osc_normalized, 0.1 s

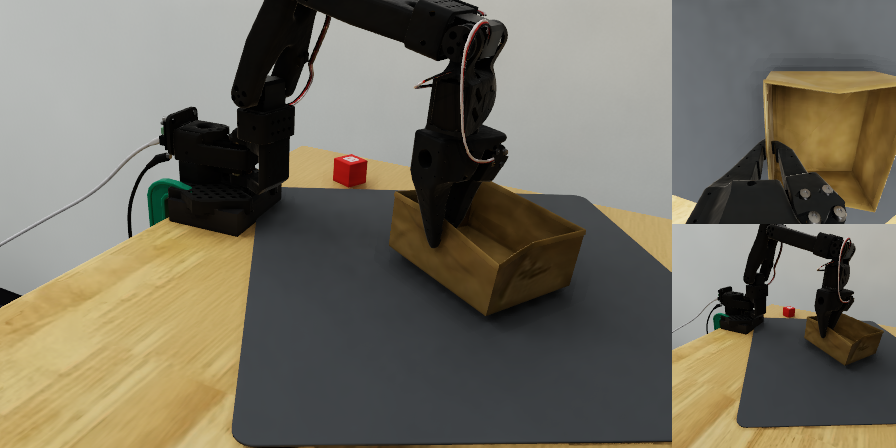R 224 -50 54, -2 1 -100, 60 80 -1, 1. Camera 279 -501 263, -30 85 -43, 93 35 6

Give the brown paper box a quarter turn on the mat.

[0.003, -0.001, -0.011, -0.002, -0.009, 0.002, 1.00]
